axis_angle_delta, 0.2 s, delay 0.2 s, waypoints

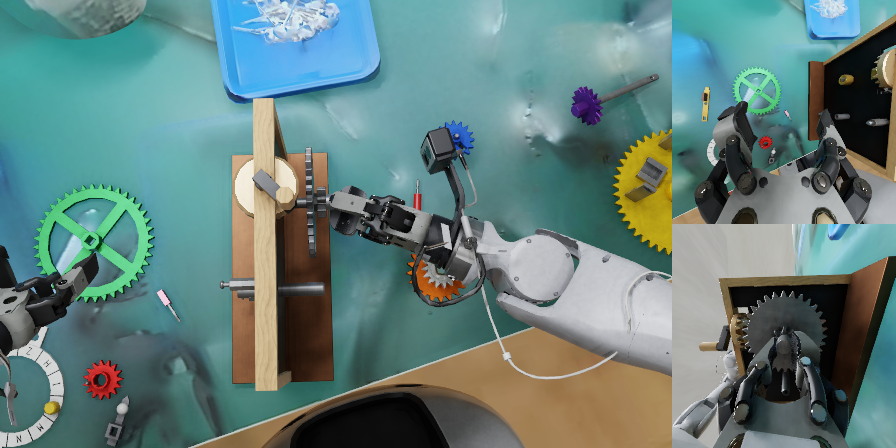R 400 -48 125, 62 78 0, 0 -1 -100, 19. L 402 263 231, 55 -35 -76, -26 -93 25, 85. Camera 233 5 946, 17 -5 -98, -30 -96 0

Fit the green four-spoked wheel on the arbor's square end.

right position: 0.0 0.8 -0.2; rotation: -0.99 0.03 -0.15 0.6; gripper: 0.0
left position: 0.0 -0.1 0.0; gripper: 8.6
